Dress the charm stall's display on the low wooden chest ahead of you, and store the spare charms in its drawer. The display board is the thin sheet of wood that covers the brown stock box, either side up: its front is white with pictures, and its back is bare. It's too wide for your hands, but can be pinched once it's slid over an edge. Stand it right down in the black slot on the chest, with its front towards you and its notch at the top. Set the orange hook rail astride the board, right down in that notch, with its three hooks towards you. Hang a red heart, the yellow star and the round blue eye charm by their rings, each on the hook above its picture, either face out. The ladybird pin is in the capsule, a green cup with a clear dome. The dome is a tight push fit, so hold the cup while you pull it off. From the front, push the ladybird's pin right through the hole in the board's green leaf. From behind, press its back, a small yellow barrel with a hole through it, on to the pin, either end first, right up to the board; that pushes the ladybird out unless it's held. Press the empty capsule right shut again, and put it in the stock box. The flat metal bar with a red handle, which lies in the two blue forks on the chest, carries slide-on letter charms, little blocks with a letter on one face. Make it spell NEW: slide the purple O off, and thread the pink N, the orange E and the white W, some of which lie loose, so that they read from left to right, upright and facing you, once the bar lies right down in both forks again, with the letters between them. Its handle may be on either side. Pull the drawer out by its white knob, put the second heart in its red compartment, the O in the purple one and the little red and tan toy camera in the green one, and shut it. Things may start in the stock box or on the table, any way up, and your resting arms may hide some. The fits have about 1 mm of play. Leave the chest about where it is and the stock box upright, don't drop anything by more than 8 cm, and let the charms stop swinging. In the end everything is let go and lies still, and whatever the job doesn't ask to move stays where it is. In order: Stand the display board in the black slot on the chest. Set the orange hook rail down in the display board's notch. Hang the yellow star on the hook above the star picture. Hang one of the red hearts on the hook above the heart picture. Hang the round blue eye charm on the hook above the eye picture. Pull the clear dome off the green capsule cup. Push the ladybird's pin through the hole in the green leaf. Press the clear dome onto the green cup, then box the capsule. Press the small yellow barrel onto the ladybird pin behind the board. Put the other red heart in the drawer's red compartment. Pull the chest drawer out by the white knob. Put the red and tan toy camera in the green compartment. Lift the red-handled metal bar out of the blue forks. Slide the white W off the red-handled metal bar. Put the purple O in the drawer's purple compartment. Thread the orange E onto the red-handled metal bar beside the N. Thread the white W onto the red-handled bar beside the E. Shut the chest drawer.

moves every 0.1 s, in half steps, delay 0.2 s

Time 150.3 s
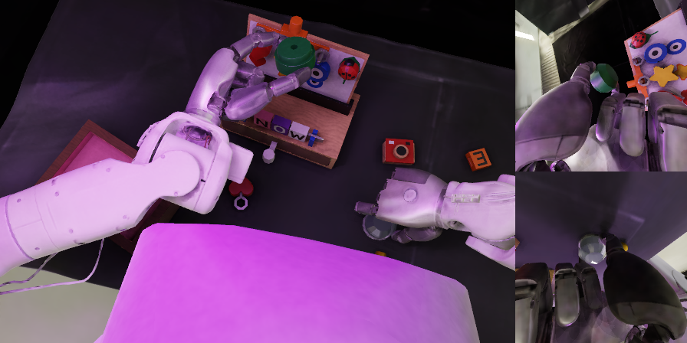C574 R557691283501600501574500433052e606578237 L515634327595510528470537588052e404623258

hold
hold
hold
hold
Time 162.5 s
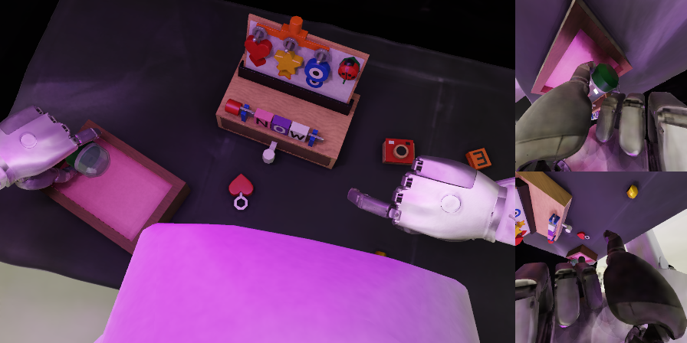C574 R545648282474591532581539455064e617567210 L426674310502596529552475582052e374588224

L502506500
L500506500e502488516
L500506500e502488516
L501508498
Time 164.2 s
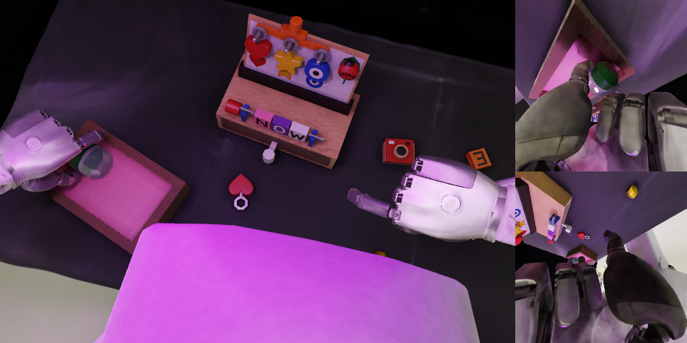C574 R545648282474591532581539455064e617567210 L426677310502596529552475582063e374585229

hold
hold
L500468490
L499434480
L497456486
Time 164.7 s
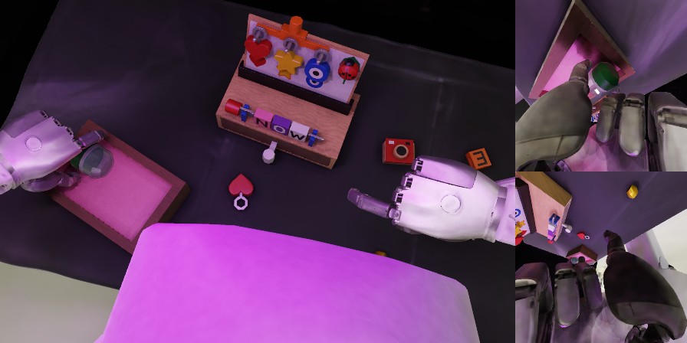C574 R545648282474591532581539455064e617567210 L426676310502596529552475581064e374586228

L497490497
hold
hold
R504528493493496496500e496500517
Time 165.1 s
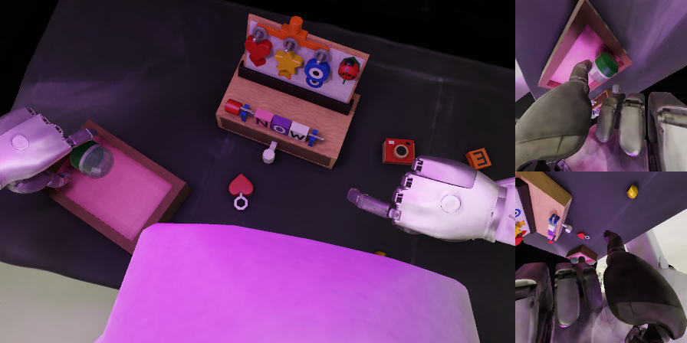C574 R545648282474591532581539455064e616567213 L426669308502596529552475582064e373589218

R519590467471488484500e485504555
R530646431453476475500e469516592
R534660409445468470500e458534607
R523636410451470475500e453544596
R512584437468480485500e466536562
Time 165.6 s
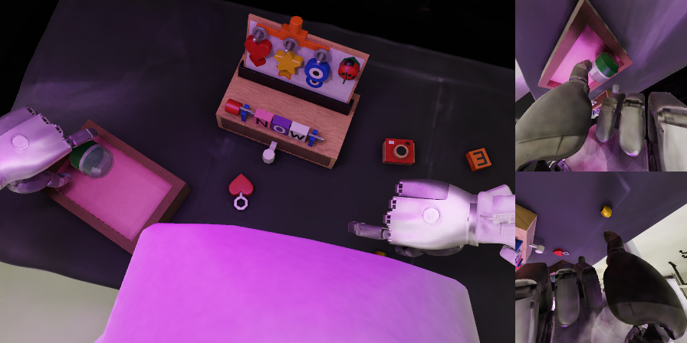C574 R550670272485599505590516459064e613569223 L426669308502596529552475582064e373589218

R504532474486490495500e485516524
R499506496
hold
hold
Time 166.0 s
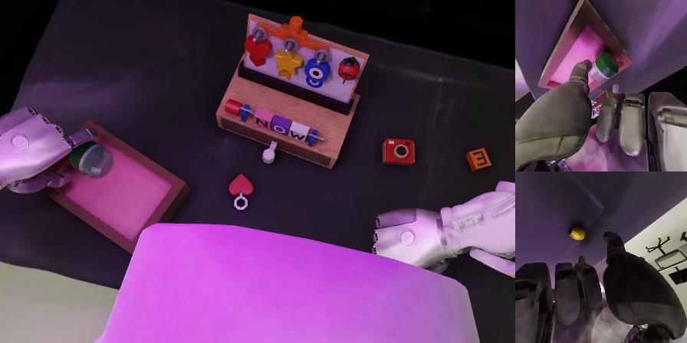C574 R552685261495599484595500469064e607575235 L426669308502596529552475582064e373589218

hold
R501504504500500500472
R502510508500498500472
R502510508500498500489
R502508508e476488528
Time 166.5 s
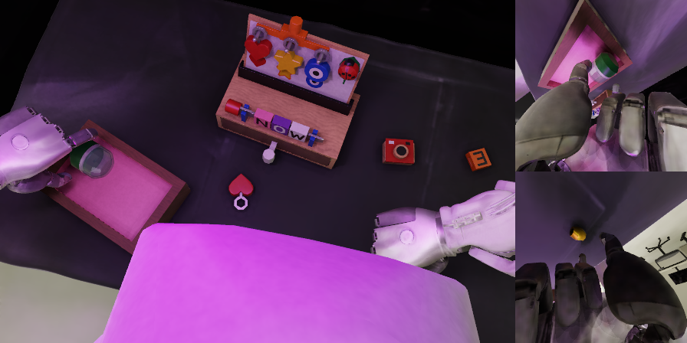C574 R553686262495599484595500470036e606575237 L426669308502596529552475582064e373589218

R501508506500498500500e471484534
R501508506
R501508506
R501506504
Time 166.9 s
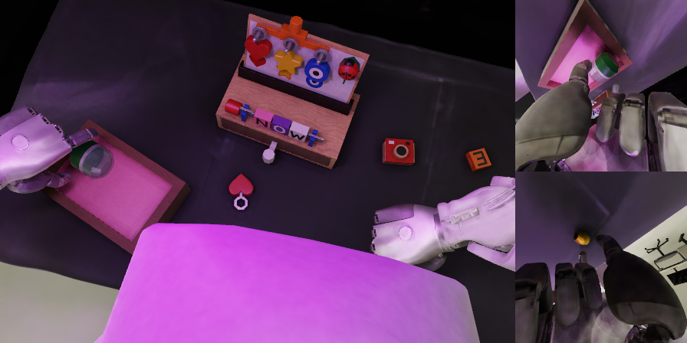C574 R553688264495599484596500471036e602574241 L426669308502596529552475582064e373589218

R500504502e479490522
R501506504e475488525
R501504506
R501506504
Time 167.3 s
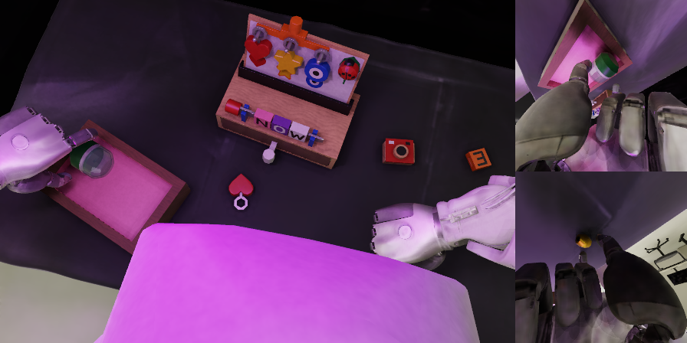C574 R553689264495599484596500471036e600574243 L426669308502596529552475582064e373589218

R501506504
R500504502e485496514
R500504502e483496514
R501506504
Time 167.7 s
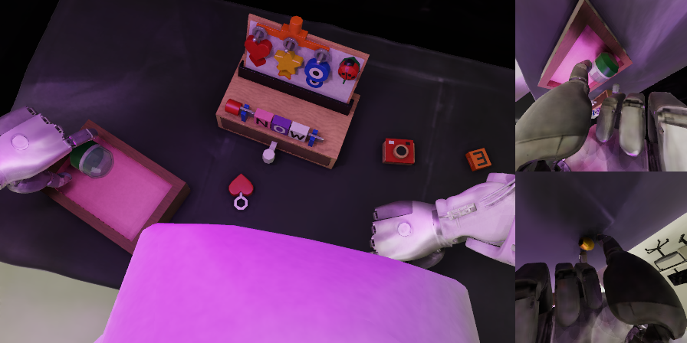C574 R554690265495599484596500471036e598574245 L426669308502596529552475582064e373589218

R501506504
R501506504
hold
hold
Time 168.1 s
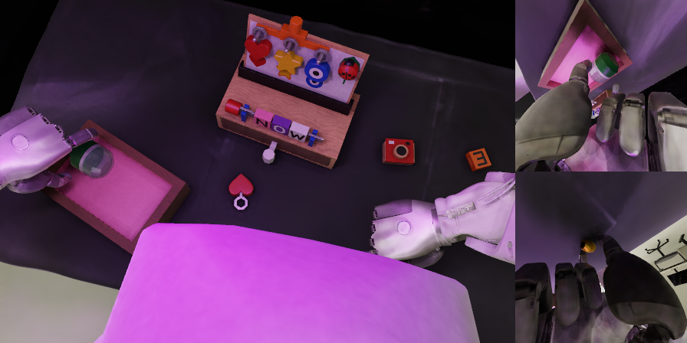C574 R554692266495599485596500471036e596574247 L426669308502596529552475582064e373589218

Re493496506
Re493496506
hold
R500500500500500500463
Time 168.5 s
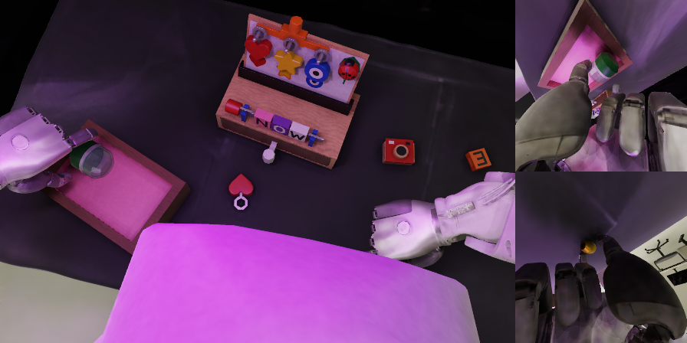C574 R554692266495599484596500471036e596575247 L426669308502596529552475582064e373589218

R500500500500500500463
R500500500500500500484
R500500500500500500484
R500500500500500500484
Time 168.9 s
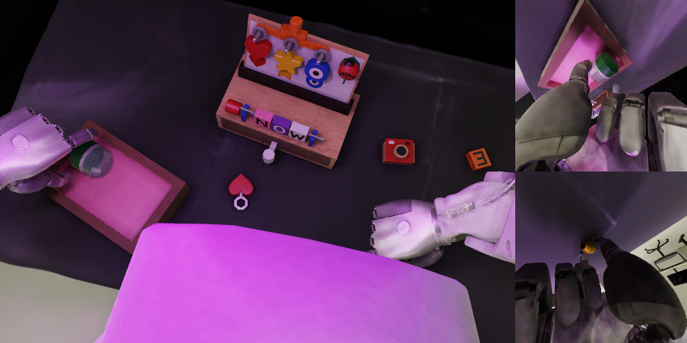C574 R554692266495599484596500471019e596573247 L426669308502596529552475582064e373589218

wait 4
R500464500
R500430500
R500454502
R502490500
hold
hold
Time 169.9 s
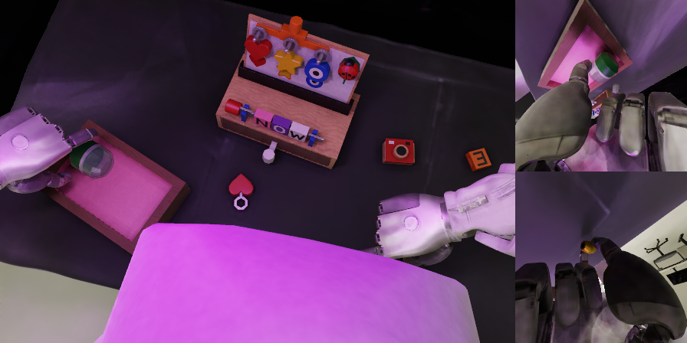C574 R554683266495599485596500471019e597567245 L426669308502596529552475582064e373589218

hold
R499500502e500500500
R496500509500506502490e500502500
R492498518500514502490e500502500
R490496527500520502490e499502502
R489496538499524502490e499504502
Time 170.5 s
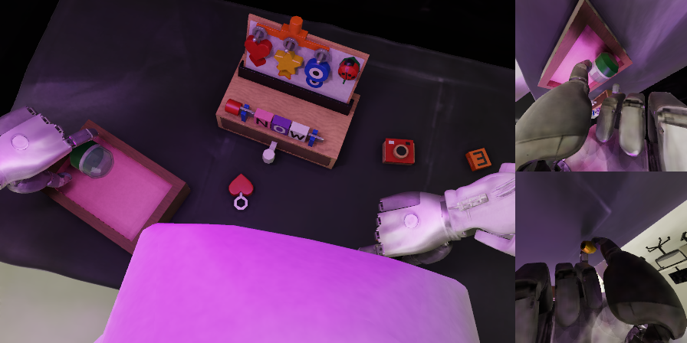C574 R553683268494599485595501468019e597567245 L426669308502596529552475582064e373589218

R487494546499530504490e499506502
R486492551498536507490e497504503
R485492557498540507490e497506505
R487490563496542507490e497506505
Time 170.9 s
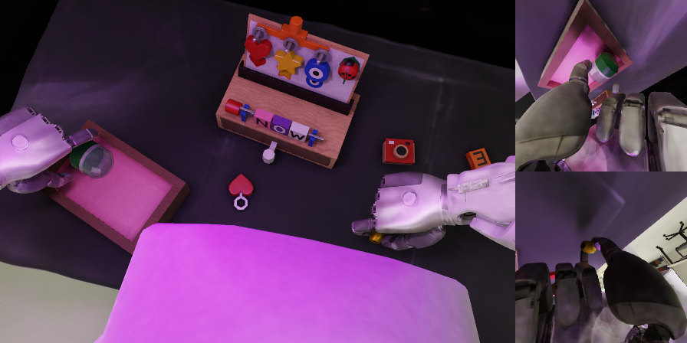C574 R550681276488598486586503448019e597568245 L426669308502596529552475582064e373589218

R490488568494546508490e497506505
R495486571494548510490e497506503
R497486573494550510490e499508502
R500486574491552513490e497508505
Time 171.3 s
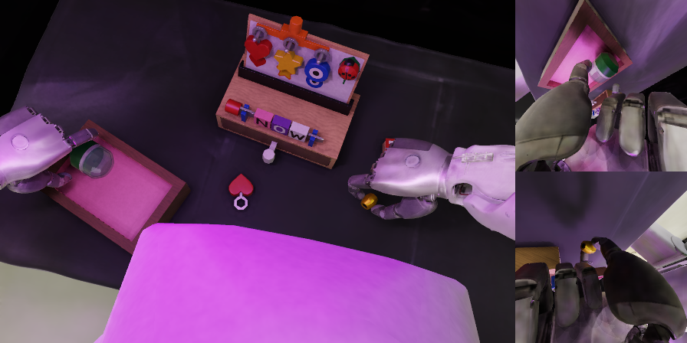C574 R548678293476596489559506420019e596570246 L426669308502596529552475582064e373589218

R506484575489554515490e497508505
R509484570489552515490e497508505
R510484567487552515490e497508505
R511484563486552518490e497508505
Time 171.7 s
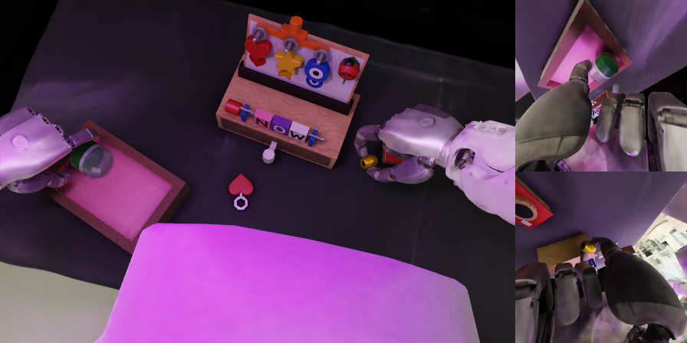C574 R549675307464593494527504404019e595571247 L426669308502596529552475582064e373589218

R513484561486550520490e497508505
R516486556484546520490e497510505
R514488550485544522490e497508505
R513486546485544522490e497508505
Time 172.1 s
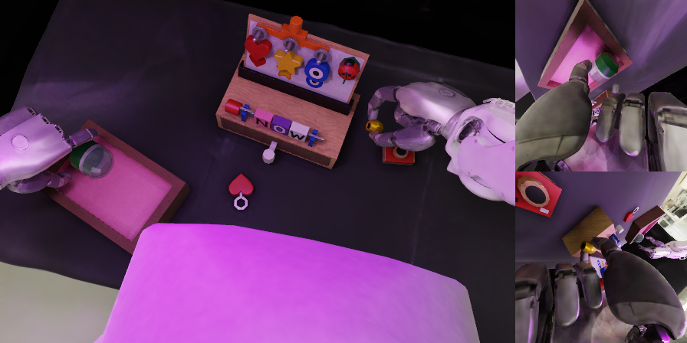C574 R551671321450586501488494401019e595573248 L426669308502596529552475582064e373589218

R514488540485540522490e497506503
R513488536485536524490e497508503
R510488533485534524490e497508503
R507490529487530522490e497506503
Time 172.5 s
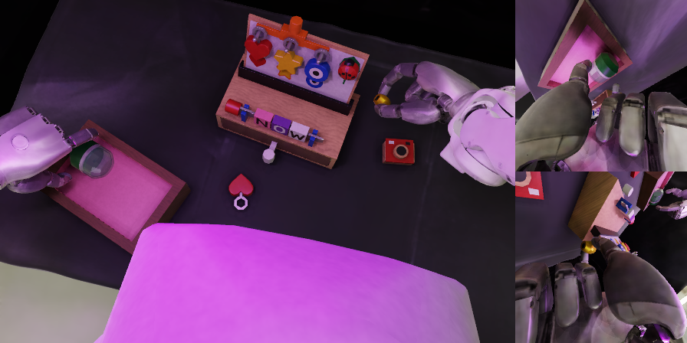C574 R555668332435575511457476413019e594575249 L426669308502596529552475582064e373589218

R506492523488526519490e497506503
R505492519490522519490e499504502
R504492517492518516490e499504502
R503494512495514512490e498504500
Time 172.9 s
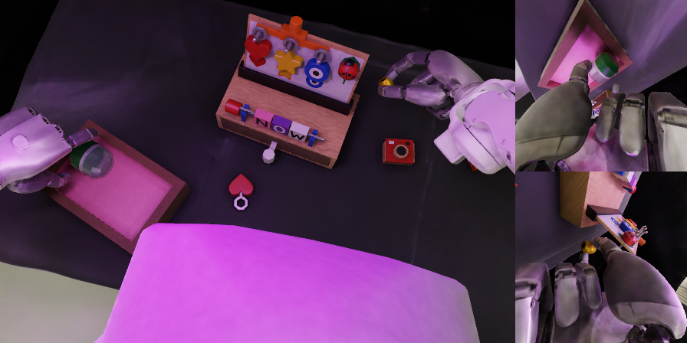C574 R557666337428567518446462425019e593576249 L426669308502596529552475582064e373589218

R502496508496510509490e500502500
R501498506497506505490e500502500
Re500500500
hold
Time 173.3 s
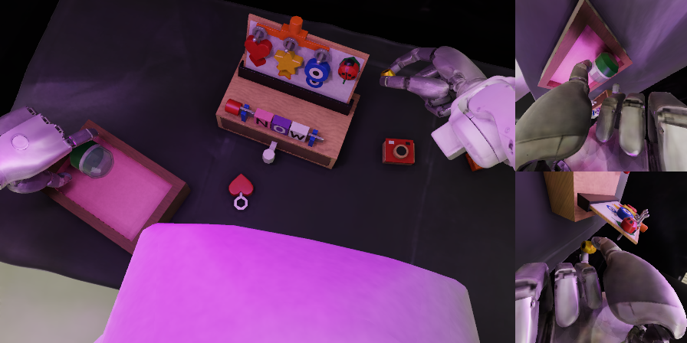C574 R557665340424561523443455432019e593576249 L426669308502596529552475582064e373589218

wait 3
R500502500499502502490e500502500
R501504504495506505490e500506500
R502508508488512511490e499510502
R502512510484520518490e497512503
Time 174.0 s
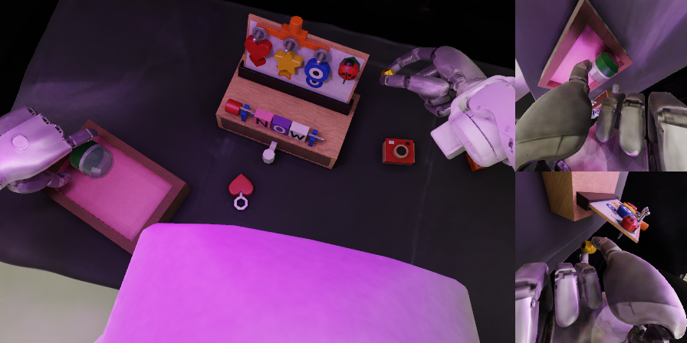C574 R557665340424560524442452434019e593577250 L426669308502596529552475582064e373589218

R500514510479524524490e495516505
R498516511476526527490e495520505
R492516510473528533490e493522506
R487514507470530538490e493526506
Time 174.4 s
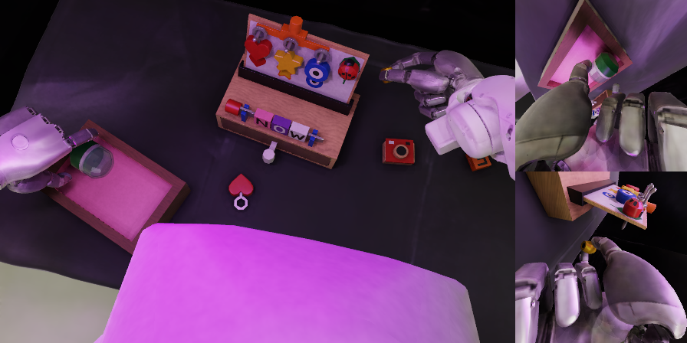C574 R558668342420553528441436450019e592580250 L426669308502596529552475582064e373589218

R482510509469528543490e493528504
R477506508470526546490e491530504
R471502509473526550490e491530504
R469494510474522552490e490530502
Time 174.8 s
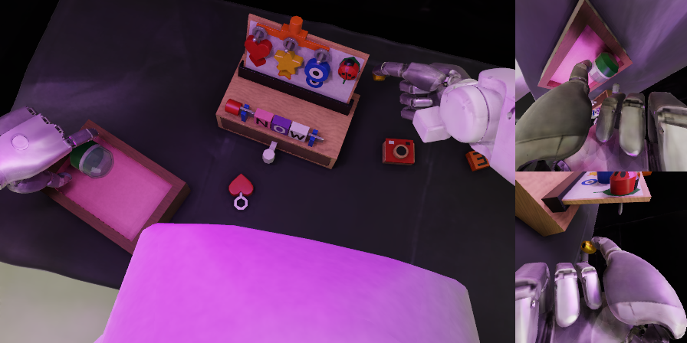C574 R554670345413531538460410483019e590586251 L426669308502596529552475582064e373589218

R469486510476518553490e490530502
R472478511480518552490e492528500
R476474512484516551490e492526500
R481472513489512548490e492526500
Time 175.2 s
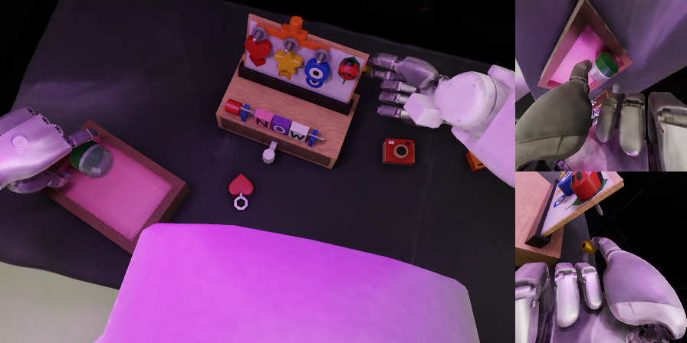C574 R548667347413504548498400504019e588592252 L426669308502596529552475582064e373589218

R484470512492510541490e492524500
R493472512494508536490e494518499
R497476511497506530490e494516499
R498482507497506521490e498510499
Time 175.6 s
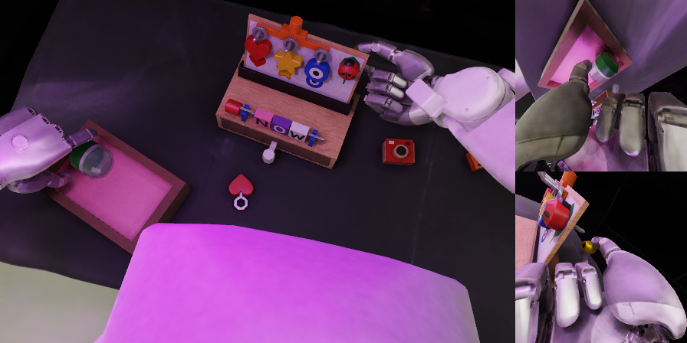C574 R545661349419482555527404509019e587597252 L426669308502596529552475582064e373589218

R499488504499504513490e500506498
R500496502e500504500
hold
hold
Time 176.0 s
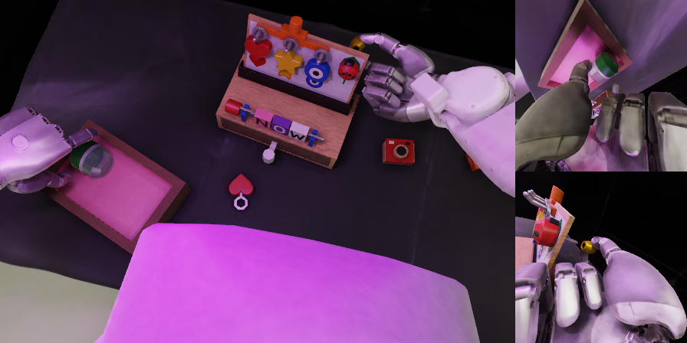C574 R544658351423472558540409510019e586599252 L426669308502596529552475582064e373589218

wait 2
L524488496499510504500e499494513
L580464481496534515500e501480537
L617452463495550524500e501474555
L594464465496542519500e504480549
